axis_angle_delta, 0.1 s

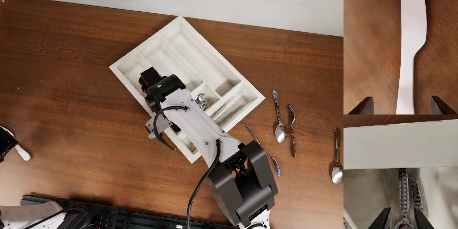R 334 3 53, 9 -22 -97, 71 69 -9, 18. L 162 528 44, 9 17 -98, 85 -52 -2, 45. Camera 152 6 747, 26 4 -96, 15 -99 0

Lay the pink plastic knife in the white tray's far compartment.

right position: 0.6 0.6 4.4; rotation: 0.73 -0.68 0.00 4.0; gripper: 1.8
left position: 0.2 -0.2 -1.3; rotation: -0.47 -0.21 -0.86 2.2; gripper: 4.6
